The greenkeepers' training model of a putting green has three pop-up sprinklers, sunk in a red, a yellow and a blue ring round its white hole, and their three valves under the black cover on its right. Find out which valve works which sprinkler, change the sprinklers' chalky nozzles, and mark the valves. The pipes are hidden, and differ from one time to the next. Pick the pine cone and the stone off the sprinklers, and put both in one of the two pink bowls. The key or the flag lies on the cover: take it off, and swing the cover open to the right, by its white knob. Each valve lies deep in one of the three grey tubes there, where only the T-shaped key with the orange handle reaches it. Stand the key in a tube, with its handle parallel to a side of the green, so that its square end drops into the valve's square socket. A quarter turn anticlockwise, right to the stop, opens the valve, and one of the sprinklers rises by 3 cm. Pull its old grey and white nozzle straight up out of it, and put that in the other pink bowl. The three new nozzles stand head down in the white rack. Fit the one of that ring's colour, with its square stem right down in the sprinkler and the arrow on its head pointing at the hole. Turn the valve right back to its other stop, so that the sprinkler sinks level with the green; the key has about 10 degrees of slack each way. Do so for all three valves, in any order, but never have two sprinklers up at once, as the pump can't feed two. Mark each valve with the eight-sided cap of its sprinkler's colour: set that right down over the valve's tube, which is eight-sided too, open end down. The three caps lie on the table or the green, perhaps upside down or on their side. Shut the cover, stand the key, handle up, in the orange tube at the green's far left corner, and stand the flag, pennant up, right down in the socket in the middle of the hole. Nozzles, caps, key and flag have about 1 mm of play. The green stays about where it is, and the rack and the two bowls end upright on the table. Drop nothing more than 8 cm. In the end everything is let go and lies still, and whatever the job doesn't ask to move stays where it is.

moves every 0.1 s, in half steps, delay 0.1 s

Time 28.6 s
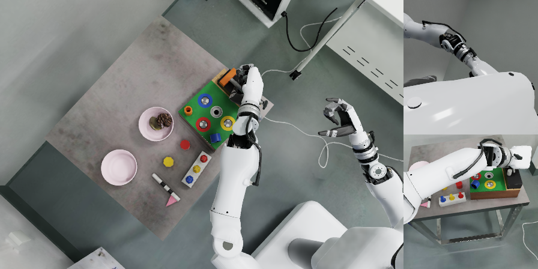C582 R589709295409459497511468594083e670739204 L528722322462585536571502570011e514678210

R418482511533484436485 L479466476504490493492
R414480513534484435480 L456470448509480486492
R412480514537484435485 L441476424513474479492
R414480515537484435480 L424478404513468473492
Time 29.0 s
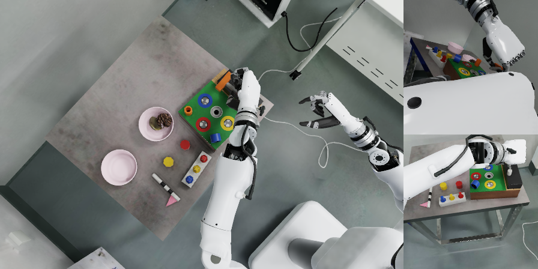C582 R572710297402509483481453586053e674740232 L523715314465586536564494577011e507677202

R415476520538486436485 L420476394511466472492
R417472527543486438481 L422476399513468476492
R418468537543488438486 L428478408511470477492
R418464542543490441487e361392650 L449486435509478483492
